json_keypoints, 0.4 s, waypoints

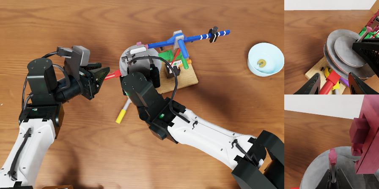R 385 63 180, 89 24 -39, 26 -97 1, 6. L 359 149 189, 64 -67 -37, -57 -74 37, 31. Camera 35 35 898, 33 1 -94, 1 -100 0
{"right": {"points": [278.6, 35.1, 227.6, 381.8, 76.0, 180.4, 388.6, 50.8, 180.5]}, "left": {"points": [282.1, 230.0, 233.8, 344.5, 130.4, 198.7, 373.4, 167.9, 180.1]}}

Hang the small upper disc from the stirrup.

{"right": {"points": [277.5, 33.5, 231.6, 382.1, 71.9, 186.0, 387.3, 52.6, 186.0]}, "left": {"points": [282.1, 230.0, 233.7, 344.8, 130.7, 198.5, 373.1, 167.6, 180.2]}}
